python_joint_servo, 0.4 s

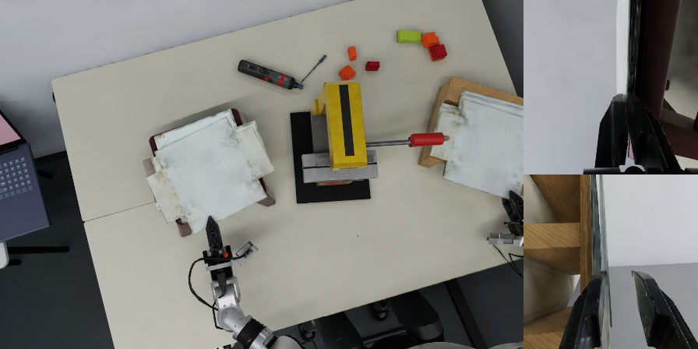R joints 3 -59 -1 30 -40 -35 -34, 309 -334 115, 98 19 7, -7 -1 100, 23. L joints -48 51 1 68 59 -39 17, 431 355 152, 100 -5 0, 0 0 -100, 2. Camera 350 260 1261, 14 -4 -99, -26 -97 0
right.servo_j([0.048, -1.021, -0.022, 0.523, -0.690, -0.619, -0.591])
right.gripper.move(0.023)
left.servo_j([-0.838, 0.894, 0.019, 1.195, 1.029, -0.679, 0.290])
left.gripper.move(0.002)

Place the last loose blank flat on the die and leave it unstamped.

right.servo_j([0.119, -1.029, -0.031, 0.486, -0.690, -0.612, -0.592])
right.gripper.move(0.032)
left.servo_j([-0.829, 0.889, 0.026, 1.158, 1.007, -0.669, 0.261])
left.gripper.move(0.000)
